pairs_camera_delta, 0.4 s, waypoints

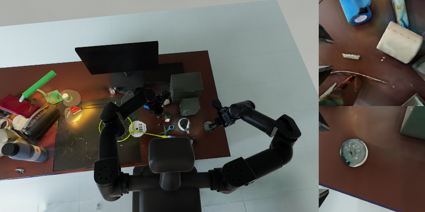R 379 124 1269, -1 34 94, 93 -35 13, 88. L -17 57 1320, 0 34 94, 81 54 -20, 35. Camera 1344, 0 -33 -94

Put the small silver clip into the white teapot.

R: position x=+0 y=+0 z=+0 grip=+1 | L: position x=-3 y=+27 z=+67 rotation rx=+0.0 ry=+0.1 rz=-0.1 grip=-1
